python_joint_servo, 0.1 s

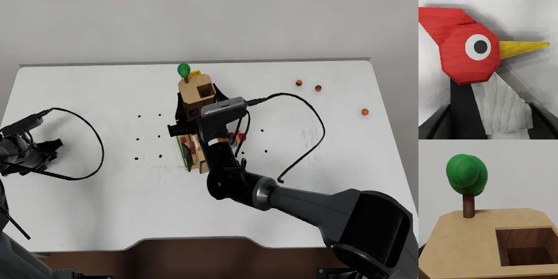R joints 57 108 -64 53 -53 -40, 395 27 271, 96 26 -2, 26 -96 1, 72. L joints 27 112 -58 3 20 -8, 355 483 21, 27 16 -95, 52 -86 1, 51. Camera -1 4 850, 44 0 -90, -2 -100 -1
right.servo_j([0.999, 1.884, -1.122, 0.930, -0.932, -0.700])
right.gripper.move(0.072)
left.servo_j([0.480, 1.950, -1.017, 0.053, 0.357, -0.142])
left.gripper.move(0.051)

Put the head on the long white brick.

right.gripper.move(0.031)
left.gripper.move(0.010)
